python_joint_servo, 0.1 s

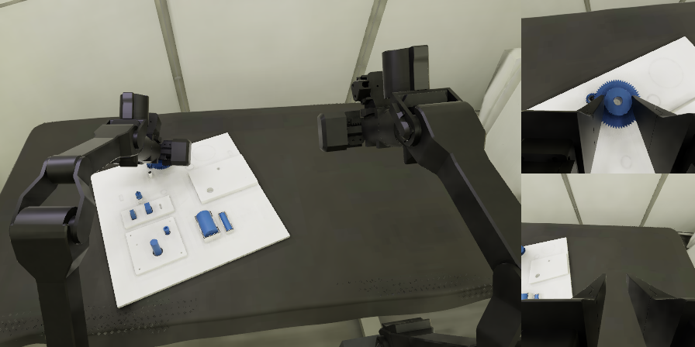R joints 0 69 73 -45 0 0, 347 -253 271, 76 -1 -65, -1 -100 0, 24. L joints -9 125 94 -22 1 2, 551 155 60, 60 -13 -79, -20 -98 0, 31. Camera -119 0 707, 66 -10 -75, -15 -99 0
right.servo_j([-0.007, 1.201, 1.270, -0.778, 0.001, 0.001])
right.gripper.move(0.024)
left.servo_j([-0.163, 2.175, 1.646, -0.381, 0.023, 0.035])
left.gripper.move(0.031)

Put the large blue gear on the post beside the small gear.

left.servo_j([-0.109, 2.074, 1.492, -0.329, 0.035, 0.049])
left.gripper.move(0.026)
